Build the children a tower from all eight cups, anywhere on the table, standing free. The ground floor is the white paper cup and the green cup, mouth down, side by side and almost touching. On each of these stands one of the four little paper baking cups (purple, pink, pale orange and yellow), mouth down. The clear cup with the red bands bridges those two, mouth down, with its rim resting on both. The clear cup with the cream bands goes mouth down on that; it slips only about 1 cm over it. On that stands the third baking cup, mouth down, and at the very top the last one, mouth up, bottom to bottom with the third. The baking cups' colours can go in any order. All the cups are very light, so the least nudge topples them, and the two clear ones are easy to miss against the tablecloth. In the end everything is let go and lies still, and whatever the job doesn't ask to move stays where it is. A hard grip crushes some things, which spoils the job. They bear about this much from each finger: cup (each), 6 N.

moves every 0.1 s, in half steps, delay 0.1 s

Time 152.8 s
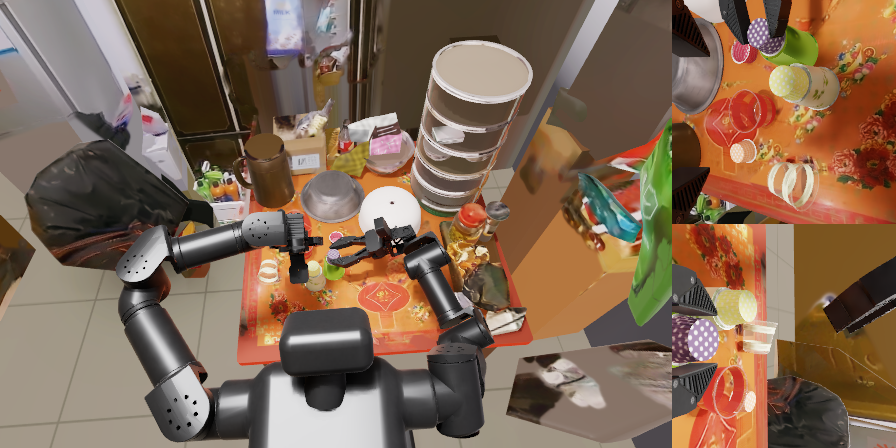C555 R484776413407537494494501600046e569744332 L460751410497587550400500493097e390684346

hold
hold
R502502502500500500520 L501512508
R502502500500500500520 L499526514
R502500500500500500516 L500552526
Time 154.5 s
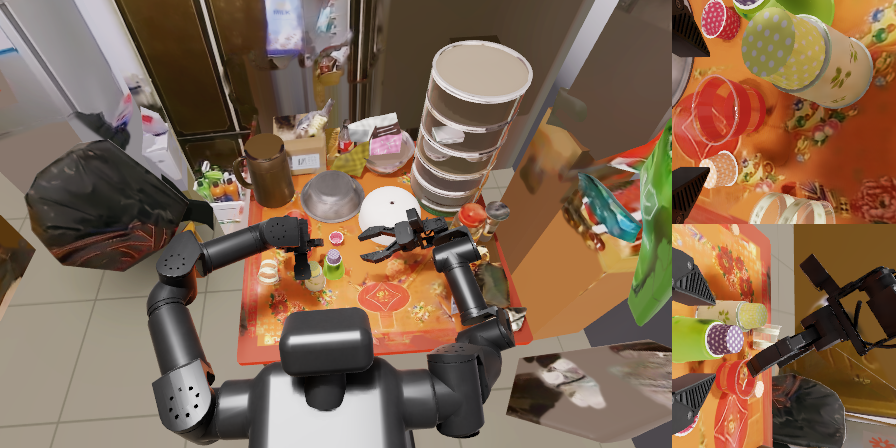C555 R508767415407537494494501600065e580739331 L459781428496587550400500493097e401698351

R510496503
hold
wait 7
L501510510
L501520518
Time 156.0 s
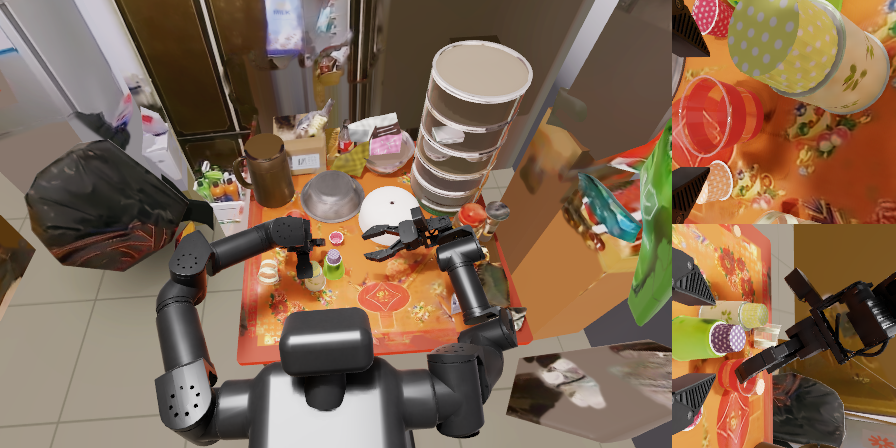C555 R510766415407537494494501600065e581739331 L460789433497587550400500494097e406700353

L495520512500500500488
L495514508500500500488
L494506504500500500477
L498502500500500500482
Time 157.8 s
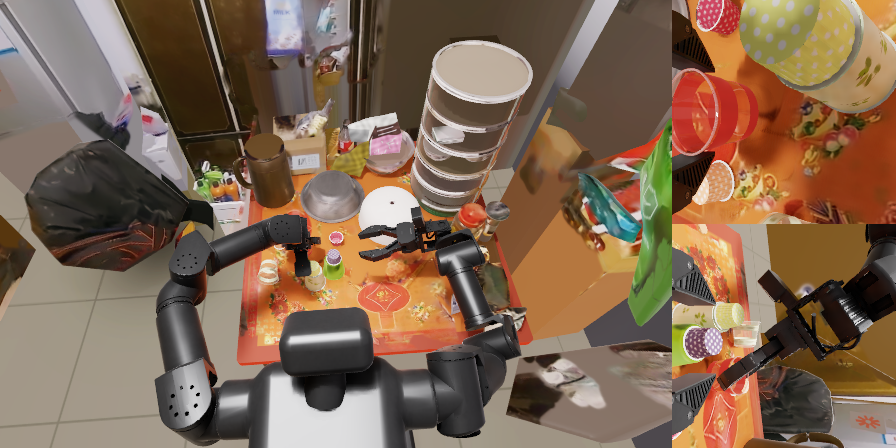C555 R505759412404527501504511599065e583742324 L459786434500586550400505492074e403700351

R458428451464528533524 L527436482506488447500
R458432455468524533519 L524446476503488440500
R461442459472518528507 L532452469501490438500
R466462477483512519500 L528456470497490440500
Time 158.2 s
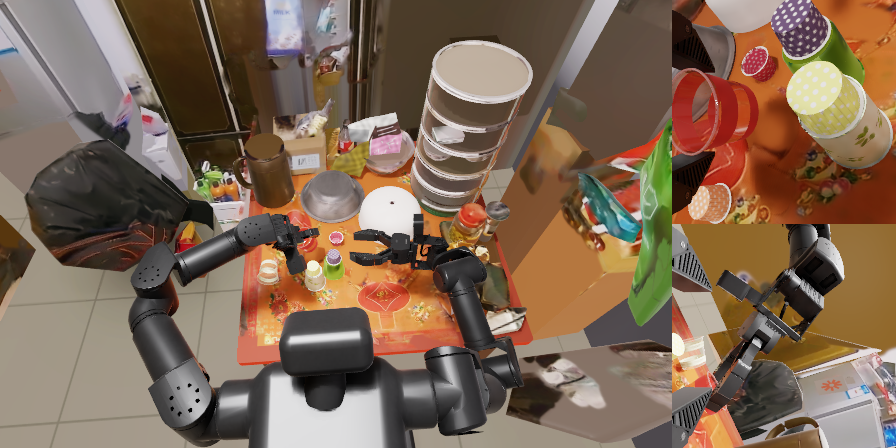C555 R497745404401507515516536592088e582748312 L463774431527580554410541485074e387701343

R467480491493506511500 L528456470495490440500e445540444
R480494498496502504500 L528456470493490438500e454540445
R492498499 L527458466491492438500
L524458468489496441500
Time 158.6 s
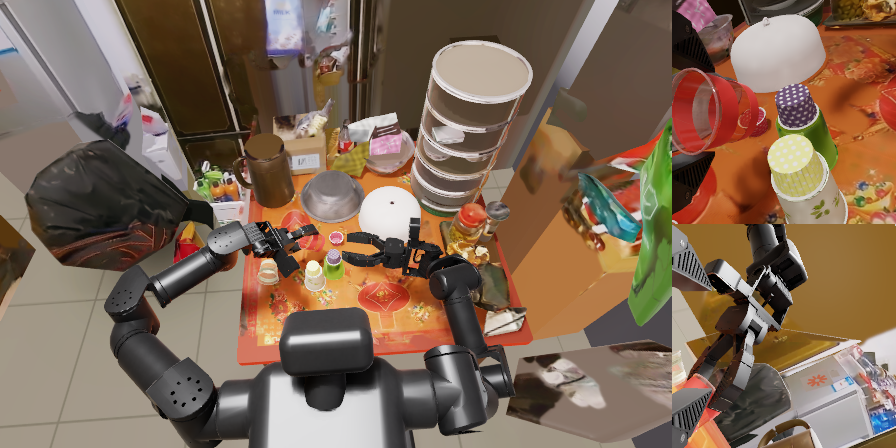C555 R492741402402501519517542589089e578752308 L469765425556563554438575477074e376708332

L525458466489498441500
L521460466487498441500
L523462462483500441500
L521460464484504443500
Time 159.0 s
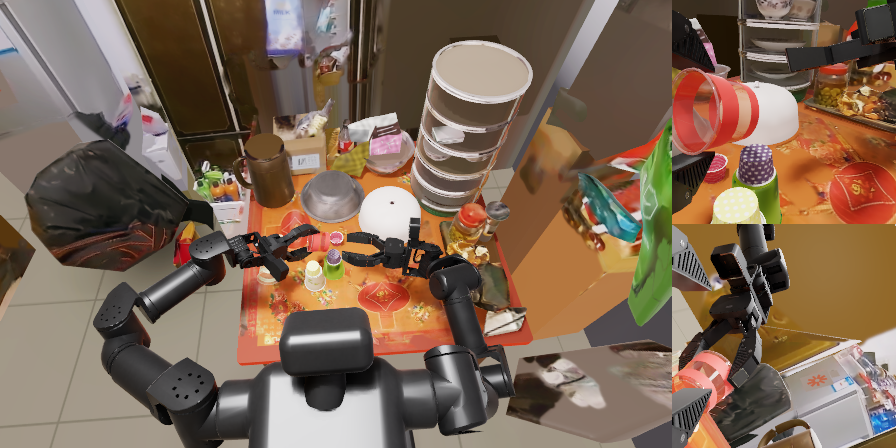C555 R492741402402501519517542589089e578752308 L475756417578537551477592469074e371713325

L521458464484506443500e509544485
L519464466484508451500e513544491
L519468466485508457500
L512474477490506471500
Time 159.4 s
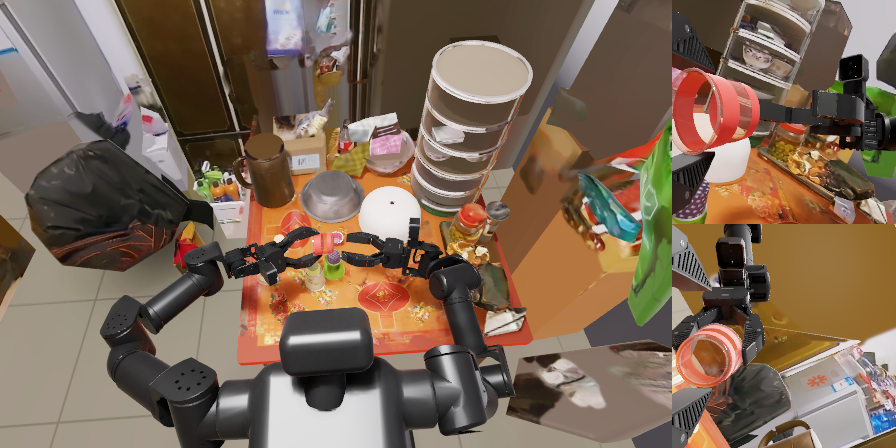C555 R492741402402501518517543589089e578752308 L480747409590510543510590458074e373720323

L509482483492506481500
L506488494497502488500
L504496500
hold
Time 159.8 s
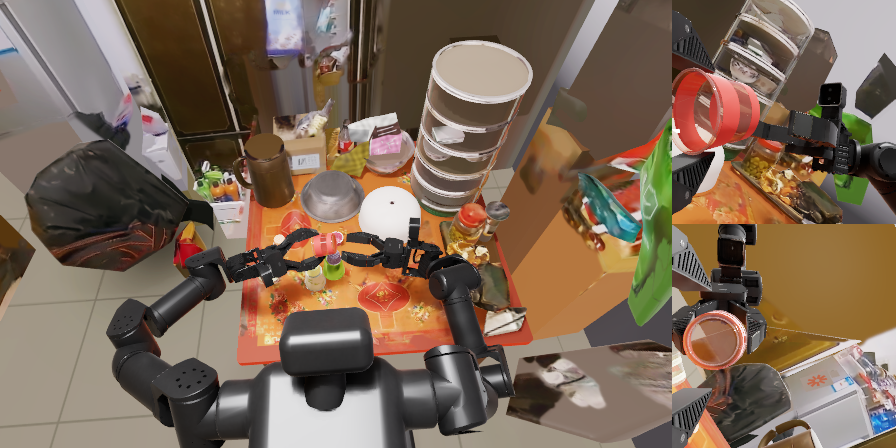C555 R492741402402501519517543589089e578752308 L481744406591500541520586454074e374722323

L502496500
L502496500
L502496500
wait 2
R490500503500498498500
R478502506498498496500
R461500509498498496494
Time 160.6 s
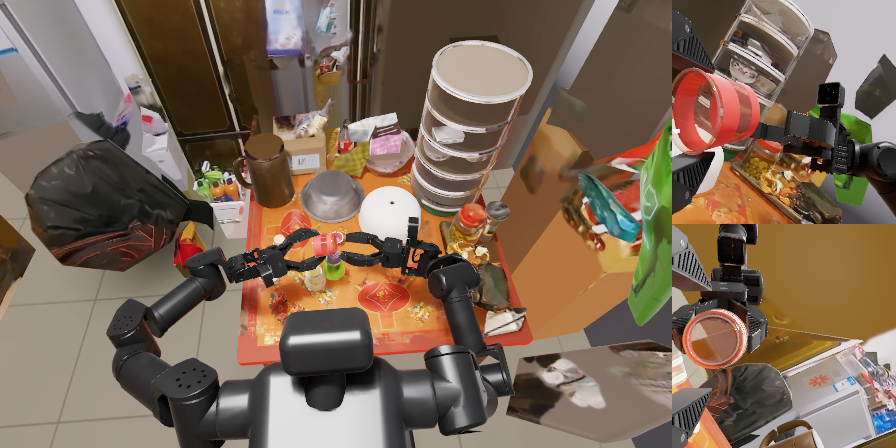C555 R490742402402503518517543589089e577752309 L481744406591500541521586454074e374722322

R448500508500498496494
R452498506502498498492
R462498505500498500495
R478498504500500502494
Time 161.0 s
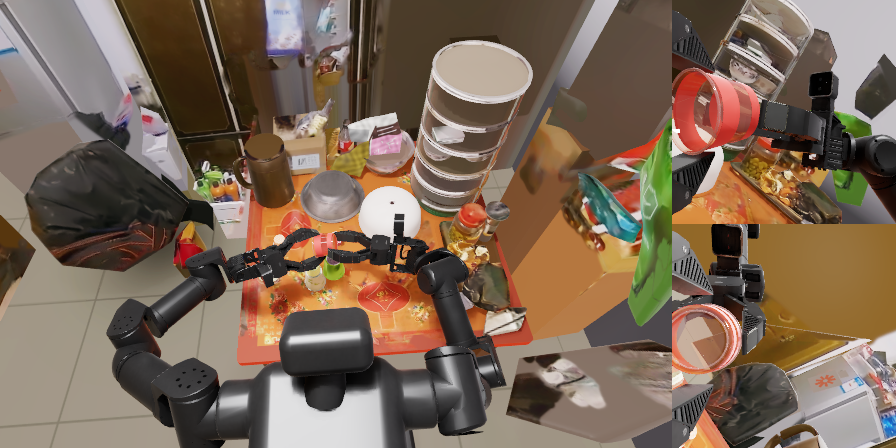C555 R482742404402505517518543589082e574752313 L481744406591500541521586454074e374722322

R486498501
R494500500500500500487
R498502500500500500489
R500500500500500500492
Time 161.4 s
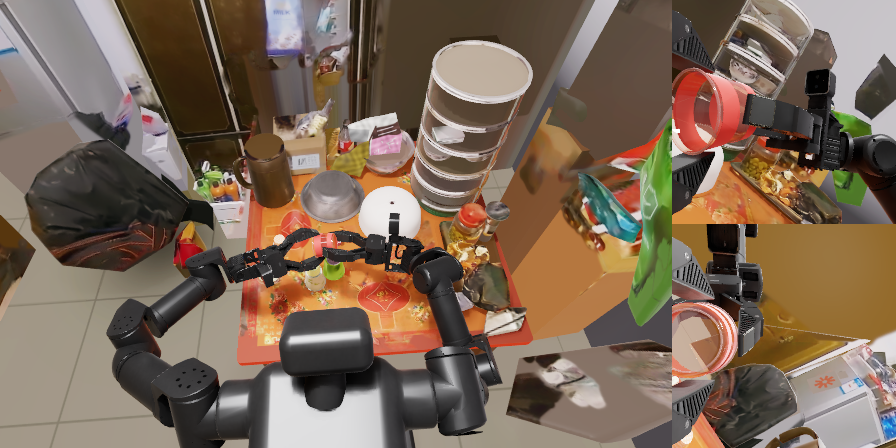C555 R479742404402504517517543589070e572753314 L481744406591500541521586454074e374722322

hold
hold
hold
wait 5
L500500500500500500522
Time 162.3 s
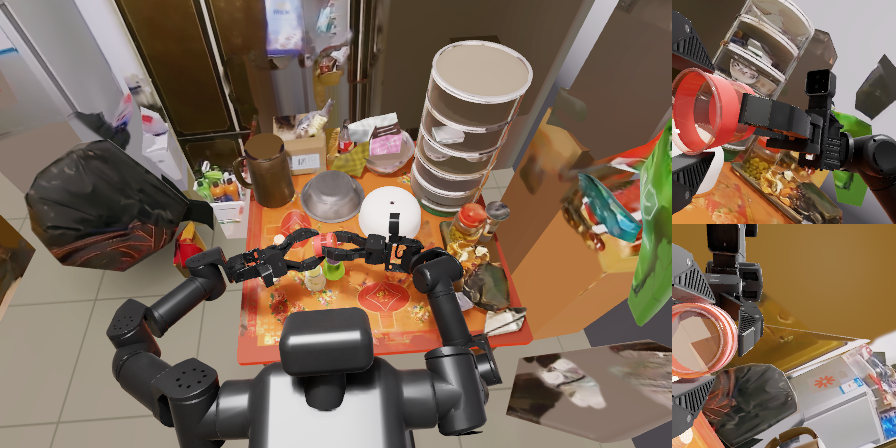C555 R479742404402504517517543589069e572753314 L481744407591500541521586454074e374722322

L500500500500500500522
L498500500500500500517
L498500500500500500507
L484502495
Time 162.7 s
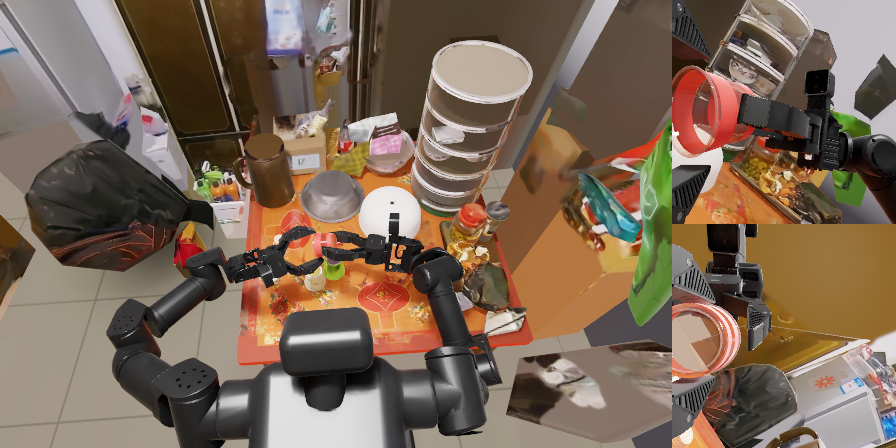C555 R479742404402504517517543589069e572753314 L481743406591500541521586454095e374722322

L469502488
L454502481
L450502476
R506502500503498492500 L444506476494500502500
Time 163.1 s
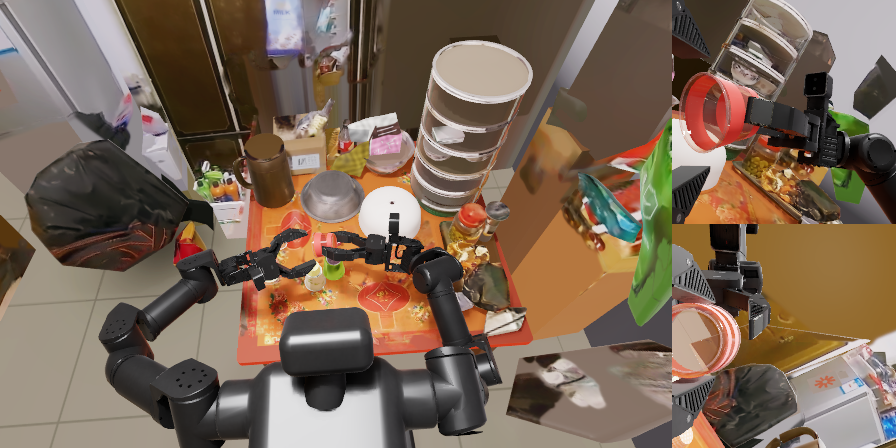C555 R479742404402504517517543589069e572752314 L474743404591500541521587455095e371721319

R510506499505496486500 L442508476490498503500
R508510499510492471500 L455524487470494506500
R502516498513490461500 L467540495449490510500
R498514502518486452500 L480542500443486510500
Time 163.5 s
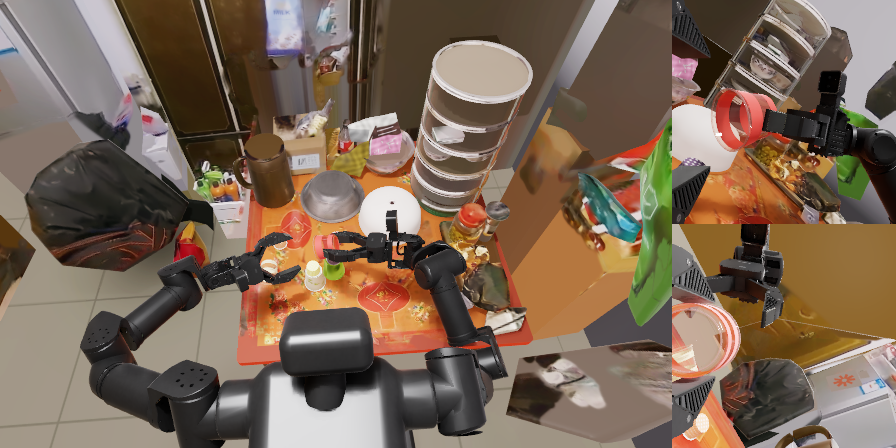C555 R481745404403518514520537591069e576749319 L464746401590509543520579442095e365716312

R496518502518482446500 L484538503443482512500e480480471
R494518504520478444500 L488536505441480511500e484482479
R492516505520476446500 L487530507442478508500
R492518505516476447500 L485530509447474510500
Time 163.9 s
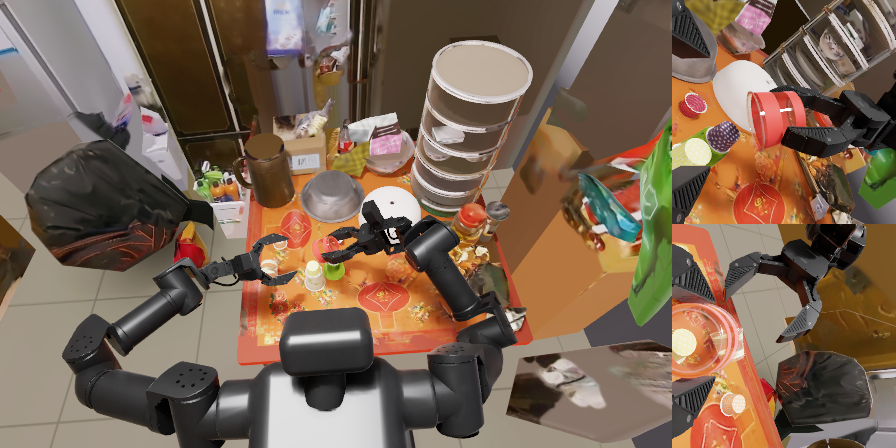C555 R480750404415552506518518597069e580736334 L459755403581536546526548416095e361712308

R495520508516476445500 L483526511447470512500
R495520512516474445500 L481526512449468512500
R493520513514474445500 L481522516451468510500
R493520513510474449500 L479522516453466512500
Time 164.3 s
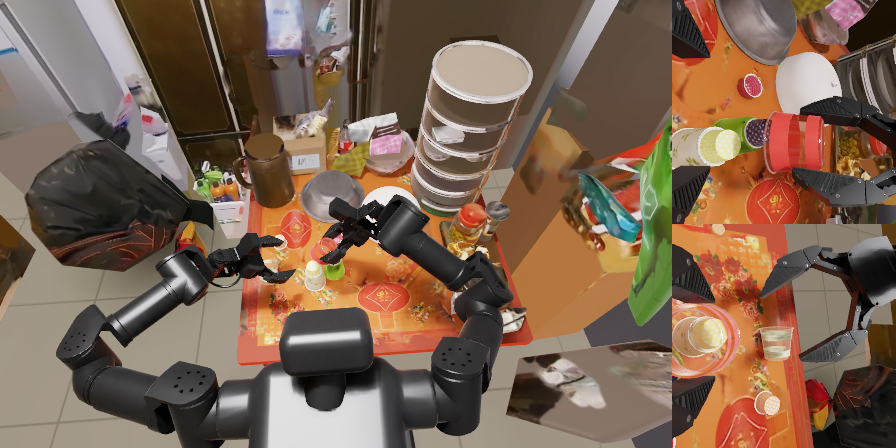C555 R479756405444583499503502600069e574717351 L454764405565563542546511412095e362708312

R493520515510474451500 L475522520455462514500
R499522516507480461500 L471522520455460514500e539512559
R497522512504486472500 L470522522457458513500e547516565
R503526510503494484500 L468522521459454513500
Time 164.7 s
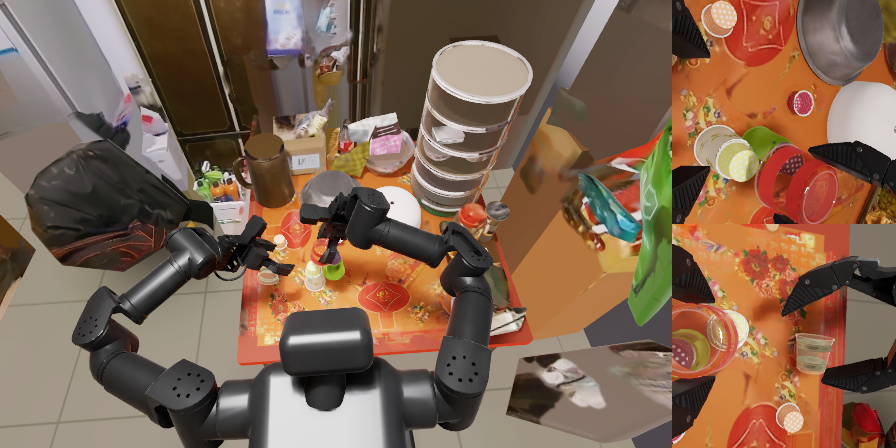C555 R478761407467594497489499599069e565705360 L450769408549580535567491426095e368708322

R500526504 L464524521459454517500
R502516502 L460524523461452519500
R502508500 L460526521463450519500
L451534518466450523500
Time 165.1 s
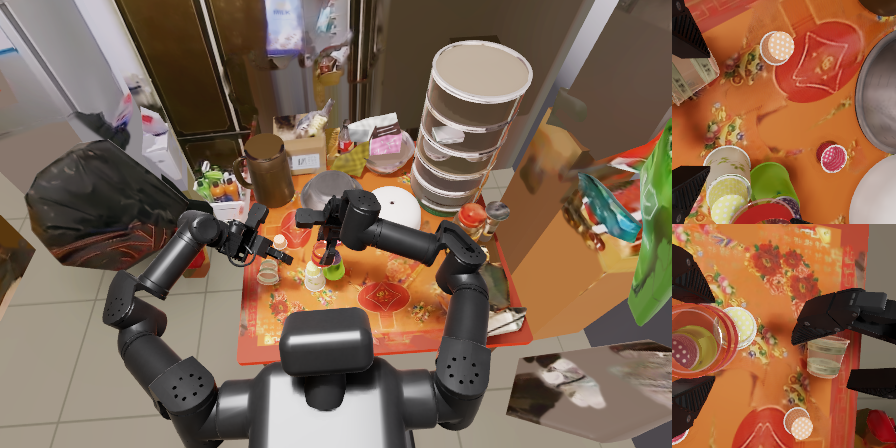C555 R478764408471596497486499599069e562704361 L443774411528593522589483458095e379709335

L449538516466450525500
L453536516472454524500
L455536514480460524500
L466536507487472517500
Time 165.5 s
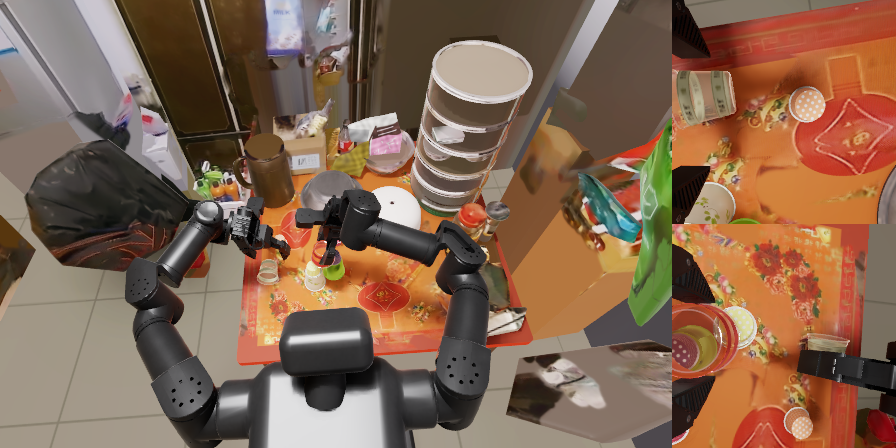C555 R478764408471596497487499599069e562704361 L434780414507599507600493493095e388707343

L478534502491482511500
L490520499494492506500e509494507
L496510498e502492504
L496500500
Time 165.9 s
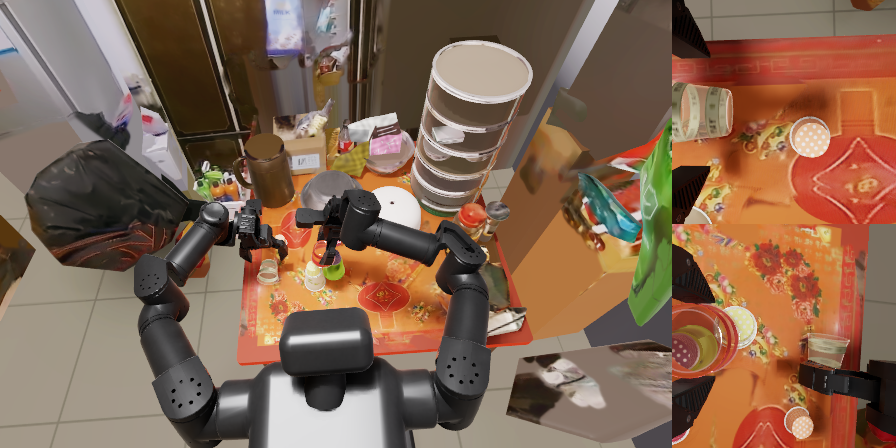C555 R478764408472596497487499599069e562704361 L431785414500600502600500504095e391707345

L500502500
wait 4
R500506502 L502514500
R500514504500500496500 L504528500
R500516500 L504546498
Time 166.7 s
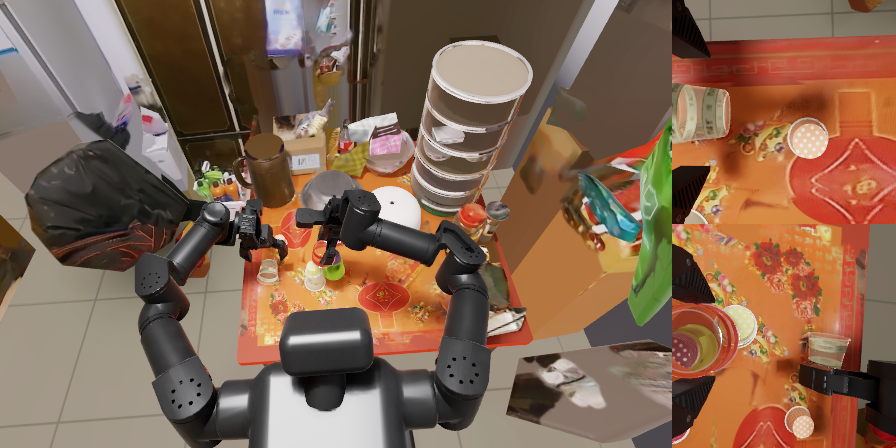C555 R478765408472596497487499599069e562704361 L431787415499600503600500504095e392707345

R498514498 L500554500
R500510500 L500548498
R500510500 L500538496
R498504500 L500526498500502498485
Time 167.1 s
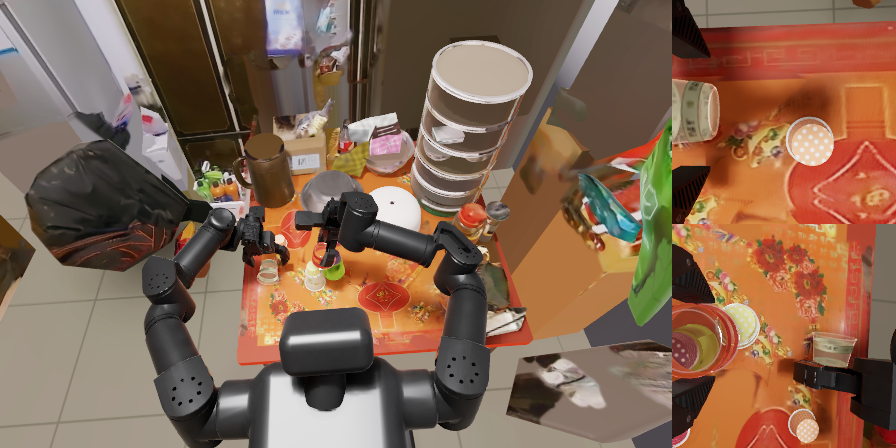C555 R478768408473596497487499599069e561705361 L431796415499600502600500504095e394710345

L500516498500502500485
L498508498500500500465
L500504498500500500472
L500502498500500500481
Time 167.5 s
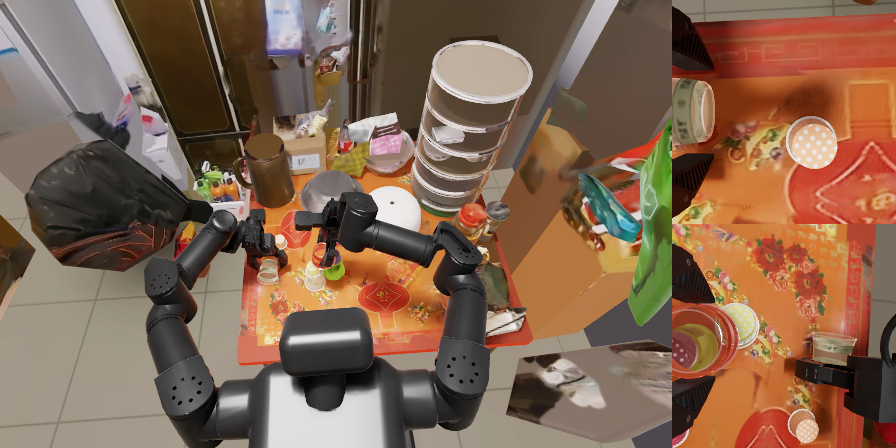C555 R478768408473596497487499599069e561705361 L431799415500600503600500504064e395711345

L500500498500500500493
hold
hold
hold
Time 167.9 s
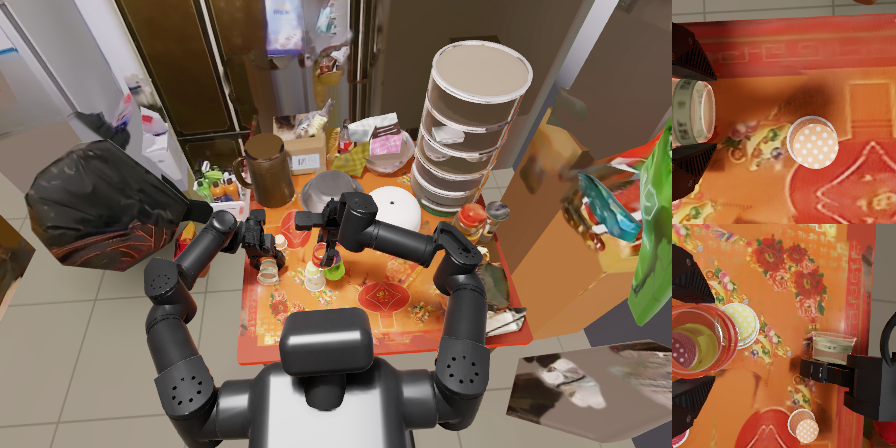C555 R478768408473596497487499599069e561705361 L431798415500600503600500504060e394711345

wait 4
R500500500500500500520 L500484500
R502500500500500500520 L500468500
R502498500500500500516 L504444502508502499500
R500496500500500500507 L510428499514502497500
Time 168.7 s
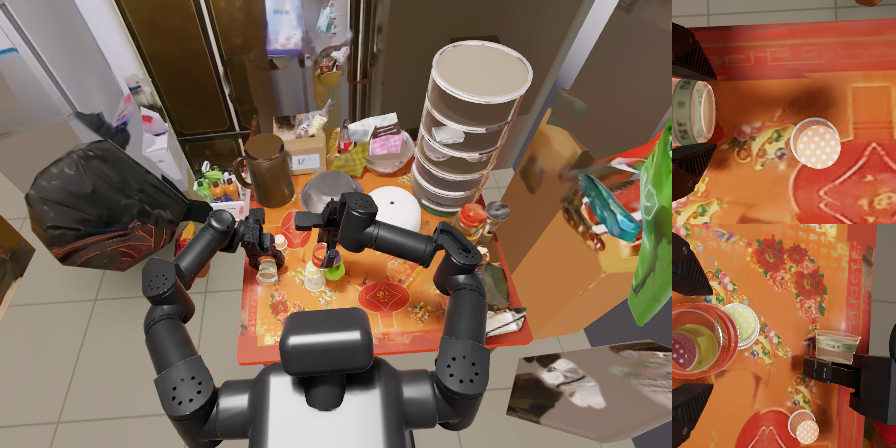C555 R478769408473596497487500599087e561705361 L431793414499600504600500504060e390710342

R504482502 L525412492532506494500
R508470501 L539402487547510490500
R514452503 L552400476557514490500
R516442505 L562400473561514489500
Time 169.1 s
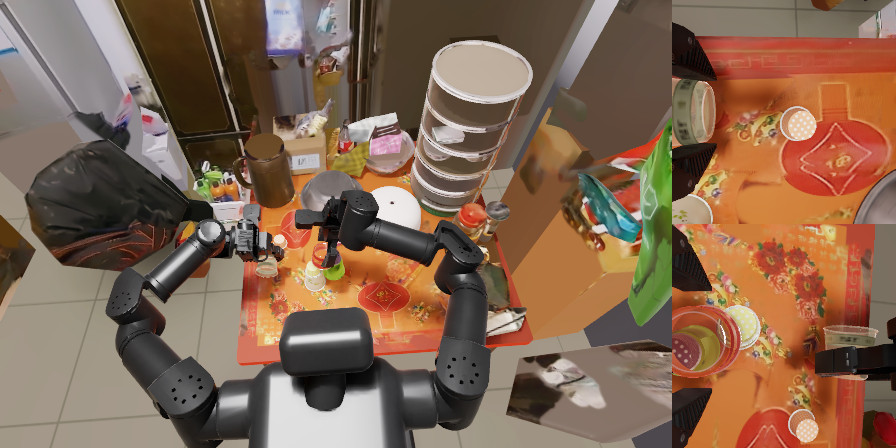C555 R479765408474596496486500599089e561703361 L434778413503596528600496501060e377709332

R521438506 L568404473561514489500
R524440504 L570410476563512489500e462526429
R551476512500508504500 L575416478563512491500e480536443
R576512518501516508500 L575424478562510491500
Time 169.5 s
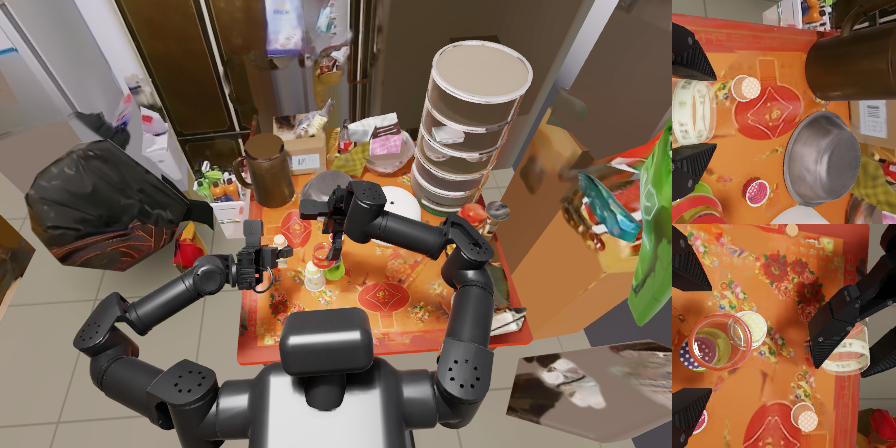C555 R485754409472596497488499599089e567700360 L447756411513568573599493489060e366714316

R583554536499522512483 L577428484560508491500
R572570547497522514483 L579438484558508492500
R555580564498524522486 L584446491560506493500
R540580575500526530494 L584454495558504494500
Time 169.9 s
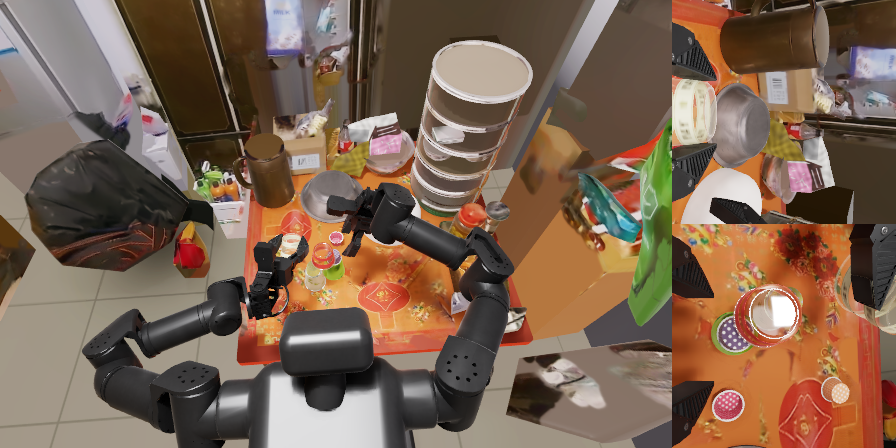C555 R498766419461592503503498600073e576708354 L462738410518525595598496482060e370725313

R522580581499524538500 L583472504554502494500
R511578583501520542500 L579482512554500496500e583592508
R496568573501516540500 L563516513538500499500e578578500
R485562559501512534500 L541542515524500498500
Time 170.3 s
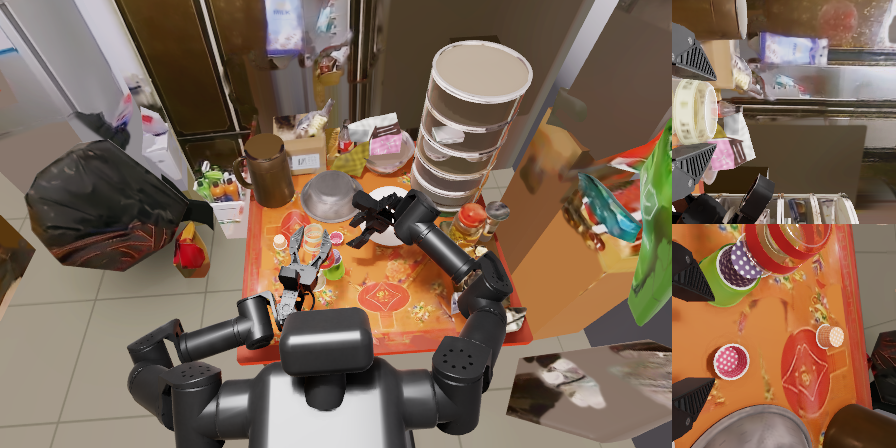C555 R500779434441580510515498599072e577719350 L476732411519490598598499480060e381738315

R479544540502506522500 L517542511512500499500
R480534522499504512500 L508544503
R487514511 L502522500
R496504504 L504508500
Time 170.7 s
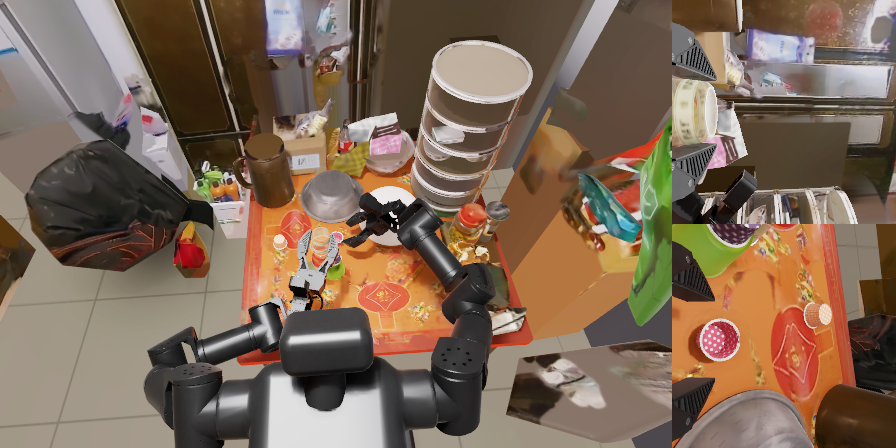C555 R496787441431571513519500598072e569724350 L479739413519482597598500481060e389745314

hold
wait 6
L500506498
L502512496498500502500
L502518498
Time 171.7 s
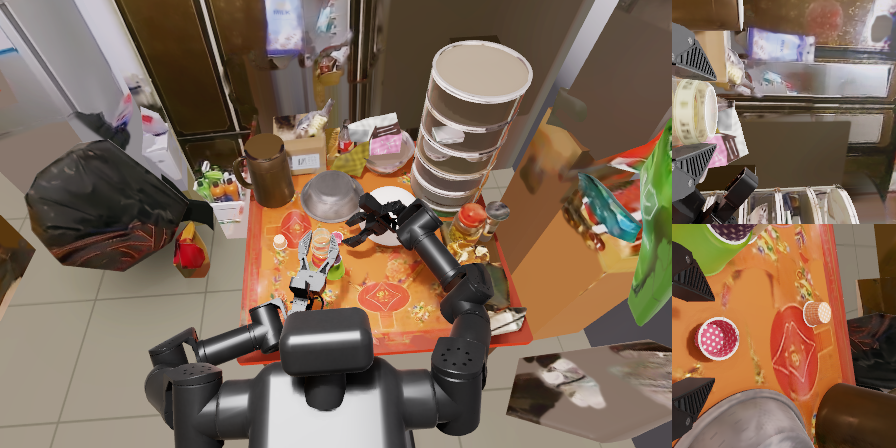C555 R496787442430571513519500598072e568725350 L480740413519482596598501480060e389745314

L500520498
L498522498
L500522498
L500518500
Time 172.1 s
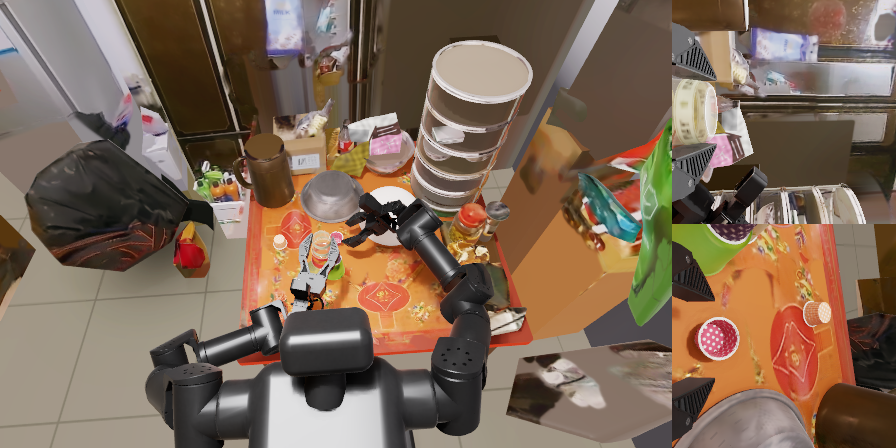C555 R496787442430571513519500598072e568725350 L480743412519483597598501480060e390746314

L500516500
L500510498
L500506498
L500504498
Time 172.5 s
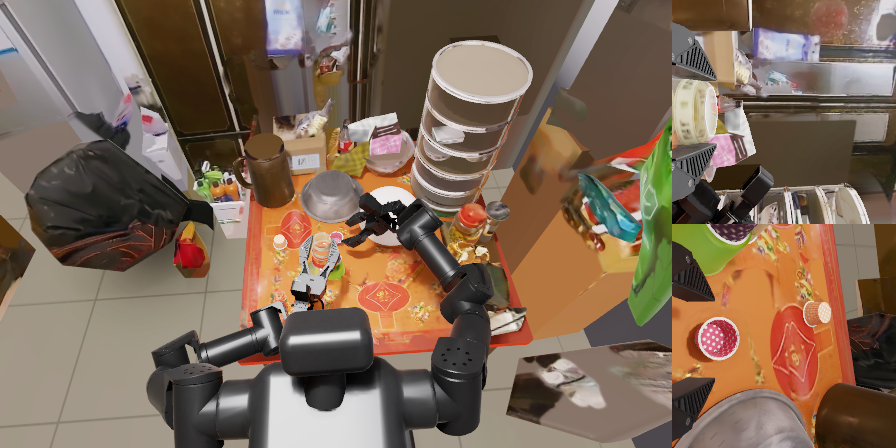C555 R496787442430571513519500598072e568725350 L480745413520483597598501480060e390747313

hold
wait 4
L500502500498500500520
L500502500498500500520
L498498500500500500515
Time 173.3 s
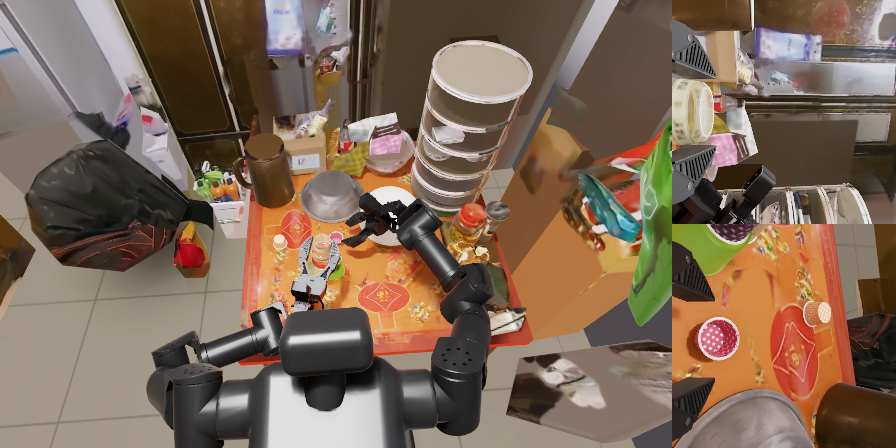C555 R496787442430571514519500598072e568725350 L480746412520484597598501480068e390747313

L498498498500500500506
L497494486
L496490474
L493486458
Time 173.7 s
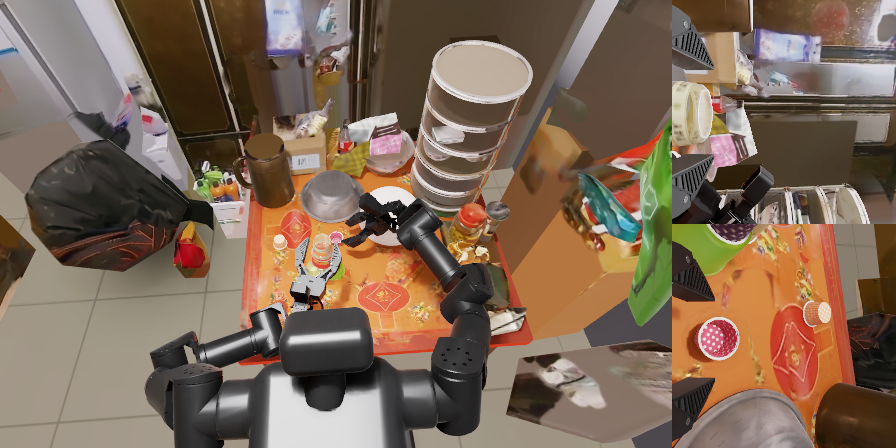C555 R496787442430571514519500598072e568725350 L479745410519484597598501481078e388746312

L492482450
L492482446
L490482445
L465512465490510505500e449474458
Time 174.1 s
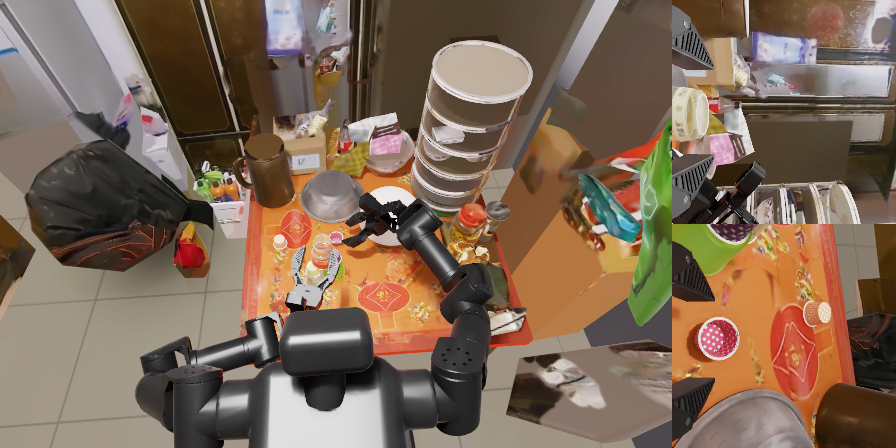C555 R496787442430571514519500598072e568725350 L477741401519484597598501481078e383744308

L443540486483518507500e428452451
L419558518481516510500
L422564534479516510500
L419568546479512510486
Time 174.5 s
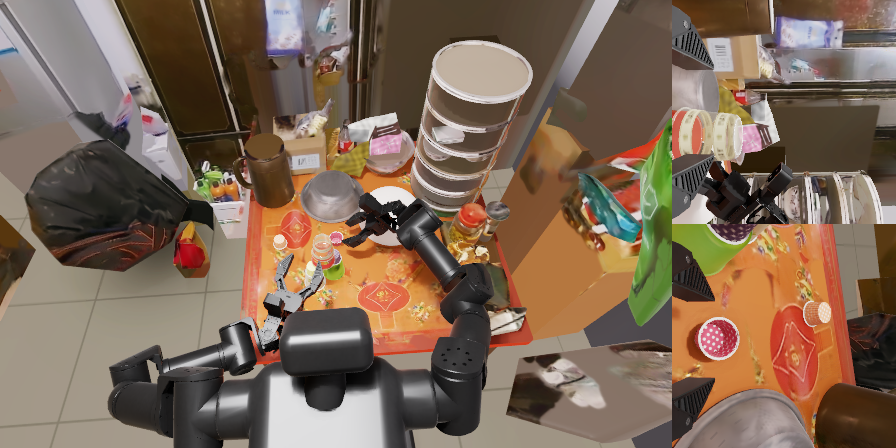C555 R496787442430571514519500598072e568725350 L466751399532498595595502468078e372735301

L422564550483510509486
L424566554483508509489
L422568558481506510495
L426566560483504507500
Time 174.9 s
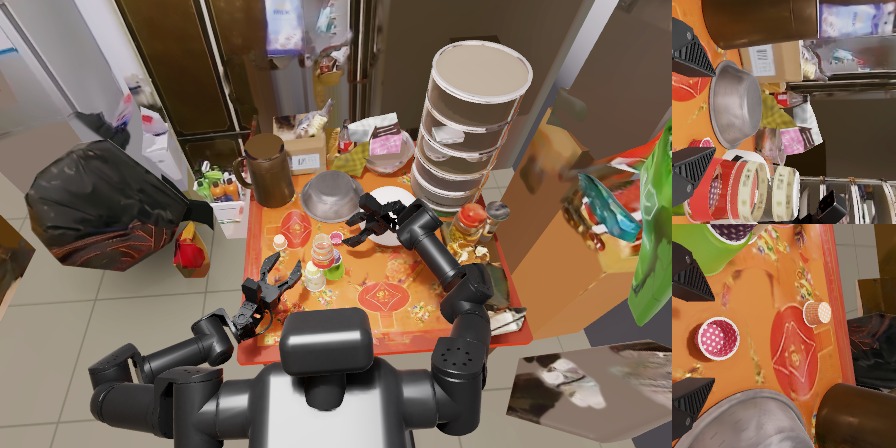C555 R496787442430571514519500598072e568725350 L452767408539514591592502460066e366728299

L427566562483504507500e504504506
L433566565483502507500e513514511
L433566569484500505500
L451558564488500503500
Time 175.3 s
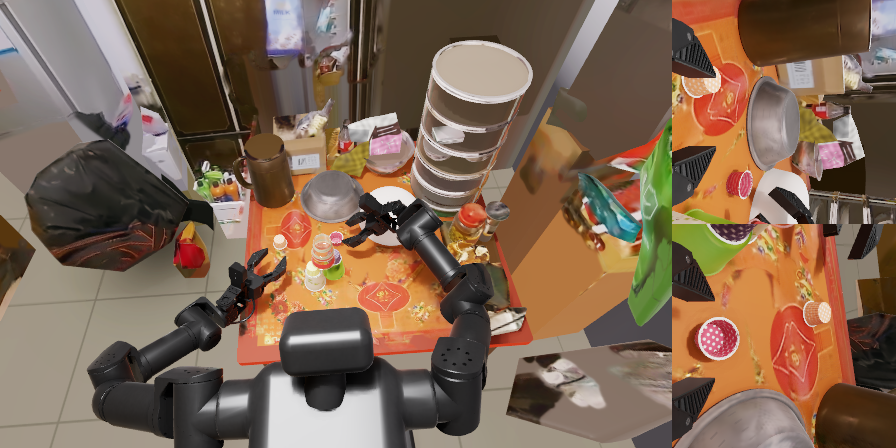C555 R496787442430571514519500598072e568725350 L438782420542528586590501456065e367729302

L461544563492500505500
L482528552
L491514543498498500500
L500504524
